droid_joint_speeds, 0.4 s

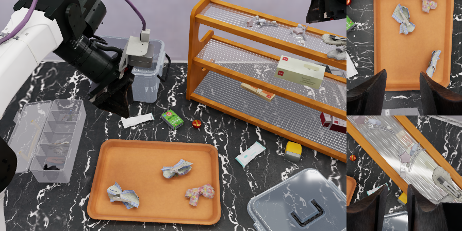R joints -1 114 150 -76 -13 -11, 453 -282 379, 76 19 -62, 27 -96 3, 24. L joints -19 114 120 -85 42 67, 343 93 232, -8 -68 -73, -100 4 7, 39. Camera -115 -3 734, 65 0 -76, 1 -100 0

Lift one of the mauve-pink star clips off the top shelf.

[0.00, 0.05, 0.01, 0.05, 0.00, 0.01, 0.74, 0.00, 0.00, 0.00, 0.00, 0.00, 0.00, 0.56]
